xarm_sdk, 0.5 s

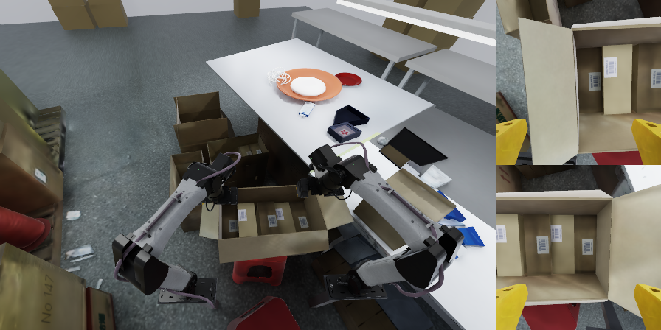R 280 -177 224, 32 6 -94, 7 -100 -4, 94. L 269 190 206, 29 5 -96, 2 -100 -5, 94. Camera -111 65 869, 63 1 -77, -2 -100 -3
right.set_servo_cartesian([280.3, -177.5, 224.2, -177.5, -19.1, 3.1])
right.set_gripper_position(850)
left.set_servo_cartesian([268.5, 189.6, 206.3, -177.2, -16.6, 0.6])
left.set_gripper_position(850)

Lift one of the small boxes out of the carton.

right.set_servo_cartesian([286.6, -105.9, 179.9, -177.0, -16.0, 2.2])
left.set_servo_cartesian([270.7, 169.9, 194.6, -176.2, -16.6, 3.1])
